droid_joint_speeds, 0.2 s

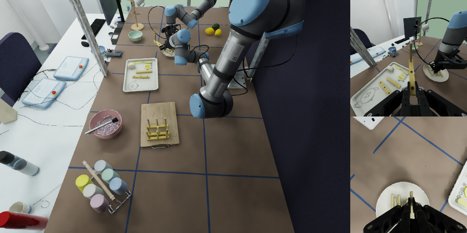R joints 40 -69 100 -80 120 -66, 447 -259 78, -3 8 -100, 80 60 2, 9. L joints -29 -127 -98 -134 -89 -26, 495 -24 245, 47 -60 -64, -79 -62 0, 18. Camera 357 1109 1015, 3 -57 -82, -100 -4 -1

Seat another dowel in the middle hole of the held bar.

[0.24, -0.13, -0.05, 1.11, 0.51, 1.06, 1.00, 0.00, 0.00, 0.00, 0.00, 0.00, 0.00, 1.00]
